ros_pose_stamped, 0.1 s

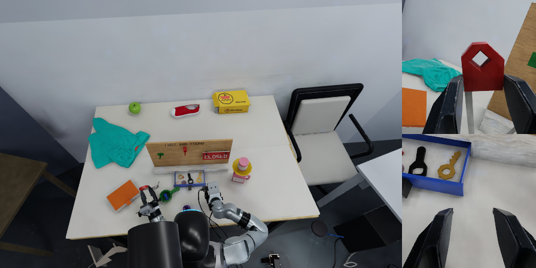R 302 -84 66, 77 14 -63, 18 -98 -1, 39. L 297 228 133, 86 39 33, 27 -89 36, 36. Camera -82 -23 1177, 55 -2 -84, -5 -100 -1
right_pose: {position: {x: 0.3017, y: -0.0840, z: 0.0664}, orientation: {x: -0.898, y: -0.079, z: -0.430, w: 0.041}}
right_gripper: {position: 0.0389}
left_pose: {position: {x: 0.2968, y: 0.2276, z: 0.1334}, orientation: {x: -0.532, y: -0.229, z: -0.815, w: 0.013}}
left_gripper: {position: 0.0358}

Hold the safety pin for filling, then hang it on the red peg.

right_pose: {position: {x: 0.3083, y: -0.0738, z: 0.0656}, orientation: {x: -0.903, y: -0.080, z: -0.420, w: 0.037}}
right_gripper: {position: 0.0270}
left_pose: {position: {x: 0.2968, y: 0.2275, z: 0.1334}, orientation: {x: -0.533, y: -0.229, z: -0.815, w: 0.013}}
left_gripper: {position: 0.0248}
